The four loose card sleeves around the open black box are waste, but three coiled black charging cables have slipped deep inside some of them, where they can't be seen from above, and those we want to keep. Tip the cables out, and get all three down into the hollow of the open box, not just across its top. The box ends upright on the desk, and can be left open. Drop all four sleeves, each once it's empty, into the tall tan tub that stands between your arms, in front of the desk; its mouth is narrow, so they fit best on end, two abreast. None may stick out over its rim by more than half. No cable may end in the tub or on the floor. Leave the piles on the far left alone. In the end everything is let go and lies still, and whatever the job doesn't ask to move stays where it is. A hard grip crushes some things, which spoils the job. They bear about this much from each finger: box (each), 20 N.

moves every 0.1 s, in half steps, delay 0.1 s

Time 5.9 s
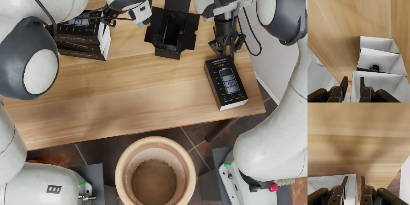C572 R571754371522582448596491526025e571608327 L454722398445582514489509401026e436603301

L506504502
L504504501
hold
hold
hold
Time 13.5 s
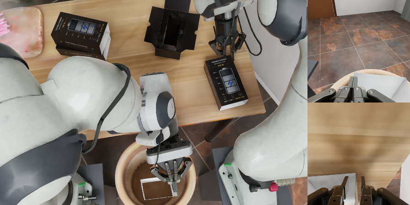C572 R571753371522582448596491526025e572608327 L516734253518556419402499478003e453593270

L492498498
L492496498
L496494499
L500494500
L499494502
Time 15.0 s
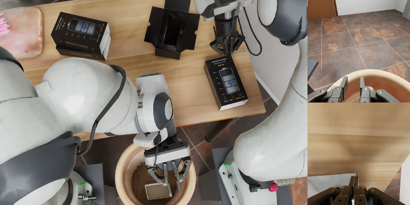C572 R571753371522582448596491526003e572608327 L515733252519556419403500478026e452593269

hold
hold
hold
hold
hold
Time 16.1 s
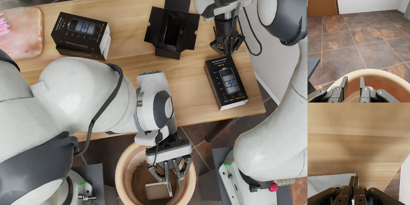C572 R571753371522582448596491527003e572608327 L515732255519557420403496475026e449592268

L435396610517460542500
L417402630521450550500
R500494500 L402418638524440555500
R500490500 L395432640526434555500
R500468500 L390446637524428553500
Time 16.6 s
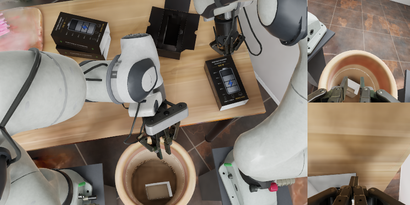C572 R571753371522582448596491527003e572607327 L505717280519573435420473447026e431587259

R498446499 L386454634525424551500
R483410501504492501497 L384460629526420547500
R467384505506484502497 L382466626527418543500
R429368507513466506497 L379470623528416539500
R399366504516452509497 L374474618529414536500
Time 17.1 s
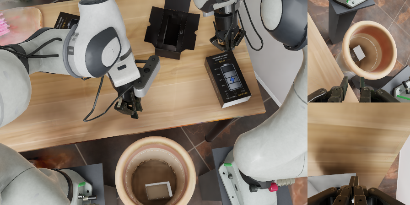C572 R570746372524582449595491529003e571604323 L487710306520587456463465414026e420587248

R367380499520434510497 L368478610529412529500
R349394496519422512497 L366482605530412525500
R341422489518412511497 L360486597532410520500
R338446491515408513497 L357488592532410518500
R341468489511406513497 L353490584532408511500
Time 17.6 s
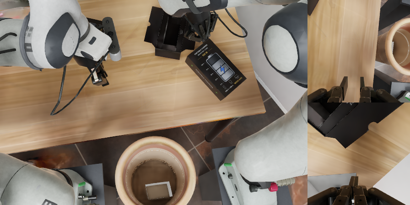C572 R542724372537589473572491569003e565594305 L460706333519597487531481407026e418588237

R345482489509404513497 L351492578531410507500
R355488483505402510497 L355498569531414501500
R362490479502402507497 L361504564530418498500
R375488470501402504497 L386508548524434497500
R385486467501402504497 L409510534520446495500
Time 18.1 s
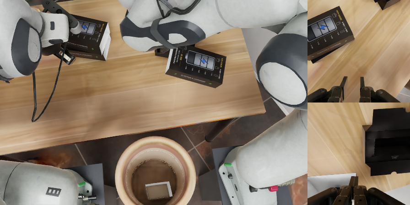C572 R513721368540592501517491598003e559592298 L432705351516597516578498438026e421589231

R402484463501400504497 L445508517513466498500
R418480460501400504497 L471508508507480498500
R440478456501400504497 L489506501502492499500
R455474454501402502497 L498506499
R475472455503402503497 L500506500
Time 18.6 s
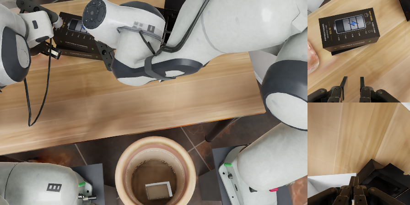C572 R495721359530593523453493588003e558591291 L423705354513596526589500454026e422589231

R487470457503404503497 L500506500
R500470463503408505497 L501506498
R511468468503412505497 L501506498
R517478478503426505497 L501506498
R518486487502440507497 L501506498
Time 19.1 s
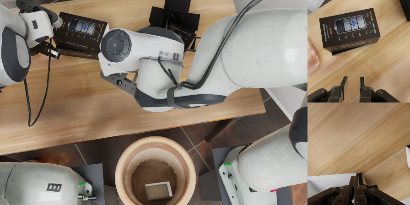C572 R493720351511593535410494544003e563588277 L422706354513596526589500455026e422589231

R511498497500462508497 L502504499
R503504505498476508497
R495502509498488506497
R490498514498496506497
R486494513500500506497
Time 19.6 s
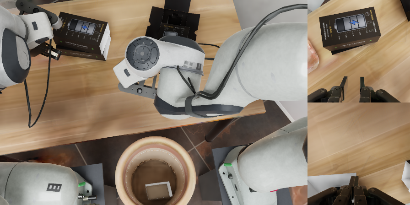C572 R497722349502594535403494522003e567587272 L422706354513596526589500455026e422589231

R485492515500500506497
R485492515500500506497
R485492515
R485492515
R485492515
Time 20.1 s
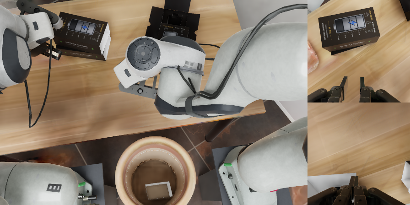C572 R496722349501594535403493522003e567587272 L423706354513596526589500455026e422589231

R488494513
R489496509
R490496505
R491498504
R493500502
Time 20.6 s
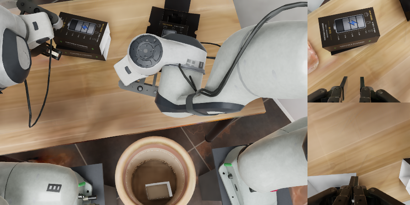C572 R495721351499594535403491522003e567587273 L423706354513596526589500455026e422589231

R496502501
R496504499
R499504498
hold
hold
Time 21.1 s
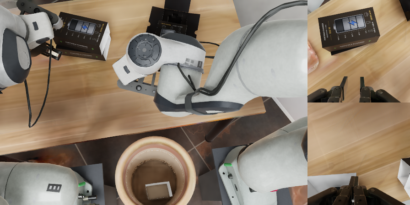C572 R495721351499594535403490522003e567587273 L423706354513596526589500454026e422589231

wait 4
R504496501
R506492502496500501497
R509486505491500502497
R512474508485500502497
R514464510480500505497
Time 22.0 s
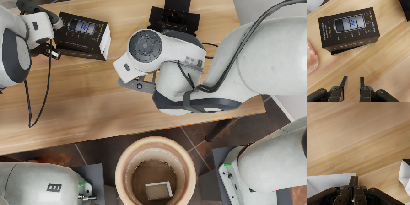C572 R495721351499595532403491522003e567587274 L423706354513596526589500454026e422589231

R513452514476502505497
R512442516473502507497
R509434519471502508497
R507430521468500510497
R506430523466500511497
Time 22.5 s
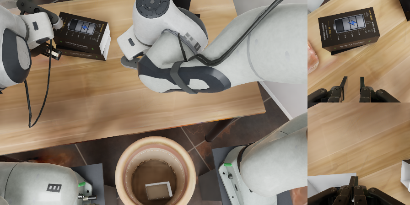C572 R497715356497599514403493524003e570587275 L423706354513596526589500454026e422589231

R505432524464500510497
R505430524461502512497
R502432521459502511497
R502424507457502513497
R502416494453500511497
